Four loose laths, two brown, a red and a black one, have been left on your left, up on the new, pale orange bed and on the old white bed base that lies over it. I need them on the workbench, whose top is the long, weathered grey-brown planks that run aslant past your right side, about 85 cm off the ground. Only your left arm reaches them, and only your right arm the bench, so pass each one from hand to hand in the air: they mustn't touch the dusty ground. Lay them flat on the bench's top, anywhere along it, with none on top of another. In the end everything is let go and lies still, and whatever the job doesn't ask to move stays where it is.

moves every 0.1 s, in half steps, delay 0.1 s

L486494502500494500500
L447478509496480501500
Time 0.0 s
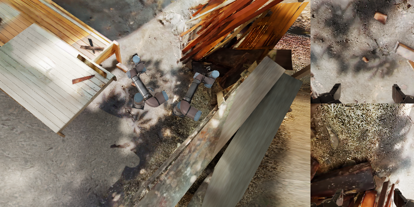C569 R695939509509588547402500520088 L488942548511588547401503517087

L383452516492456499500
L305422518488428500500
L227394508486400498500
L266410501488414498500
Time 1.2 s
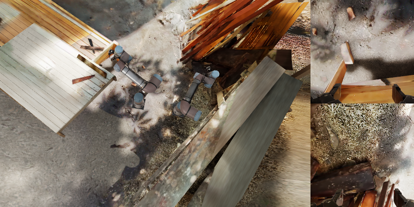C569 R695939509509588547402500520088 L415916540475593529428502431087

L244418334494394503500
L306438364496418503500
L273426310495398505500
L330446347496422503500
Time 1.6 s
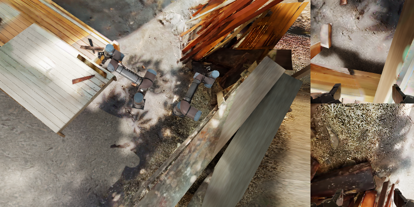C569 R695939509509588547402500520088 L388907524466593515460500409087

L308438298495406505500
L358454341497428504500
L347448303497416506500
L352450286497414506500
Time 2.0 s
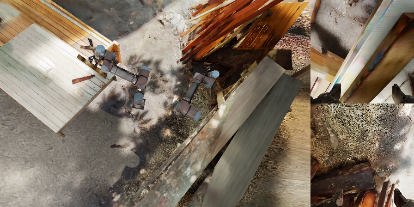C569 R695939509509588547402500520088 L366900503462592500494497400087

L386460326497432506500
L401464330497436506500
L428474366497450504500
L451482406498466502500
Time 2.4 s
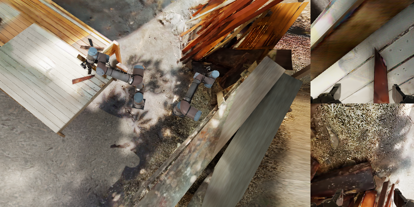C569 R695939509509588547402500520088 L351895481461591487524497403087

L470490439498478502500
L483494466500488500500
L492498483
L497498490
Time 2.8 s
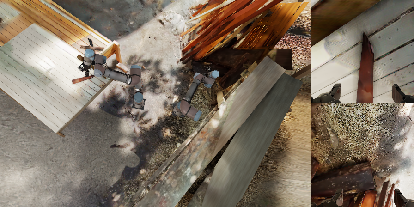C569 R695939509509588547402500520088 L346893472462591482535496406087

L497500496
hold
hold
hold
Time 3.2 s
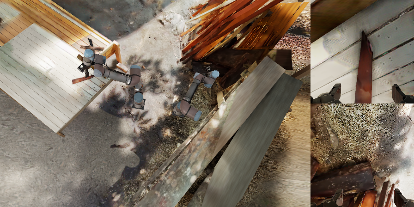C569 R695939509509588547402500520088 L346893472462591482536496407087

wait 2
L500508500498502500474
L498514498498502500474
L496522499500502500474
L494526499
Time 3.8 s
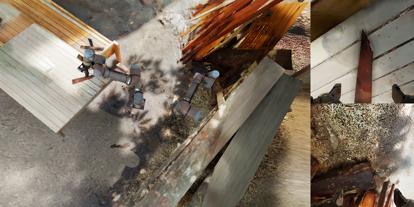C569 R695939509509588547402500520088 L346894471463591481536496407079

L496522499500502502490
L494524497
L494524497
L494528497
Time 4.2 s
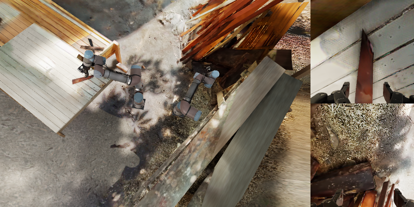C569 R695939509509588547402500520088 L345897471462591482536496407061

L494530497
L496524497
L496524497
L496524497500502500500
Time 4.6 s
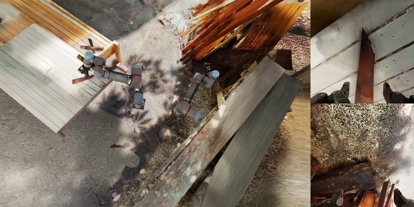C569 R695939509509588547402500520088 L344900471462591482536496407061

L494528497
L494530497
L496524499
L498524498
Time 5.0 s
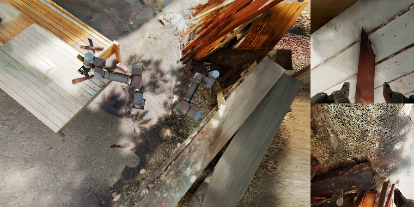C569 R695939509509588547402500520088 L343904470462591482535496406061

L500526498
L500528500
L500528500
L500528500
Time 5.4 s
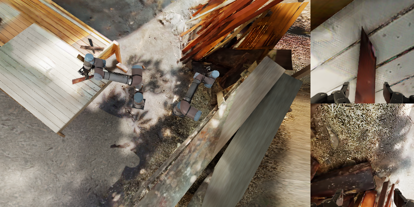C569 R695939509509588547402500520088 L343907470462591482535496406061

L502526500
L502522500
L502520500
L502518500
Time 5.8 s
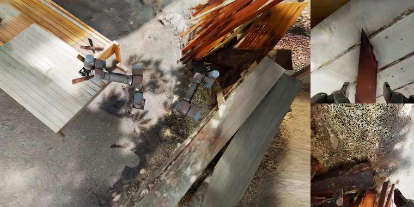C569 R695939509509588547402500520088 L343910470462591482535496406061

L500516500
L500516500
L500512500
L502512500
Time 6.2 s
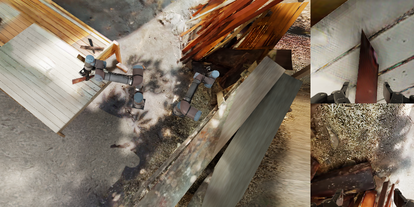C569 R695939509509588547402500520088 L343912470462591482535496406061

L502510500
L502510500
L502510500
L502512500
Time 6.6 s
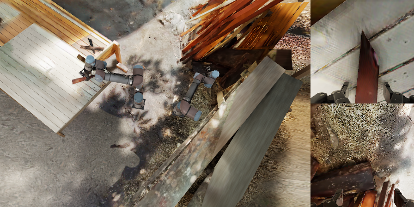C569 R695939509509588547402500520088 L343913470461590482535496406061

L502514500
L500500500500500500500
hold
L500498500
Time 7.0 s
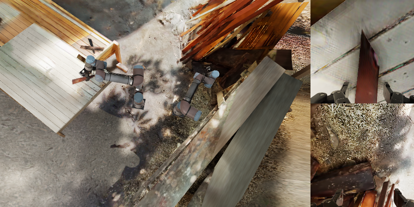C569 R695939509509588547402500520088 L343913470461590482535496406062

hold
hold
hold
hold
L500496500
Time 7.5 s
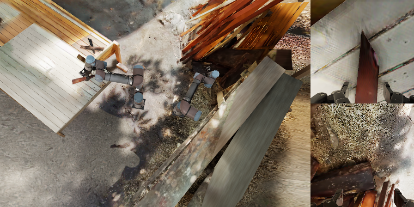C569 R695939509509588547402500520088 L343913470461590482535496406061

L502492500500502498500
L502492500500502498460
L502494500500502498460
L500498500500502498460
hold
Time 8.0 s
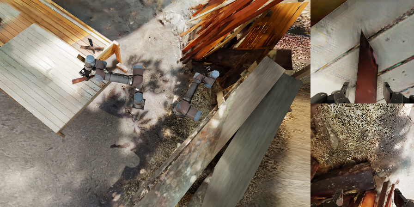C569 R695939509509588547402500520088 L343912470461590482534496406053

L500500500500500498460
L500500500500500500462
L500502500500500500462
L500502500500500500462
